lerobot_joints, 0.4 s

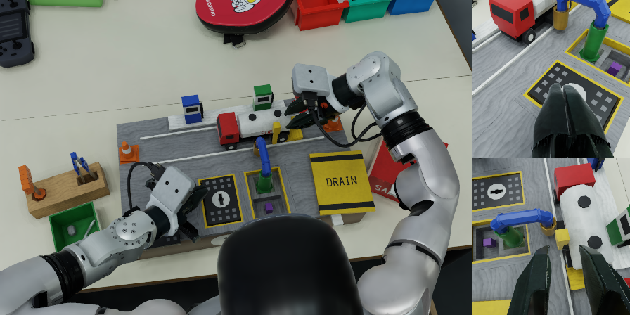R joints -71 -50 46 33 28 24 82, 360 -102 180, 8 70 -70, 99 -12 0, 24. L joints -66 90 -97 -39 -74 -4 4, 263 70 136, 57 -68 -45, -76 -65 0, 0. Camera -55 55 849, 46 -7 -88, -14 -99 0
{"right_j1.pos": -70.7, "right_j2.pos": -50.2, "right_j3.pos": 45.8, "right_j4.pos": 33.1, "right_j5.pos": 27.6, "right_j6.pos": 24.1, "right_j7.pos": 82.3, "right_grip.pos": 29, "left_j1.pos": -65.7, "left_j2.pos": 90.4, "left_j3.pos": -97.2, "left_j4.pos": -38.7, "left_j5.pos": -73.7, "left_j6.pos": -4.3, "left_j7.pos": 4.3, "left_grip.pos": 0}

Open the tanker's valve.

{"right_j1.pos": -70.4, "right_j2.pos": -49.4, "right_j3.pos": 46.0, "right_j4.pos": 32.6, "right_j5.pos": 27.6, "right_j6.pos": 24.4, "right_j7.pos": 81.5, "right_grip.pos": 29, "left_j1.pos": -65.6, "left_j2.pos": 90.6, "left_j3.pos": -97.3, "left_j4.pos": -38.9, "left_j5.pos": -73.6, "left_j6.pos": -4.2, "left_j7.pos": 4.3, "left_grip.pos": 0}
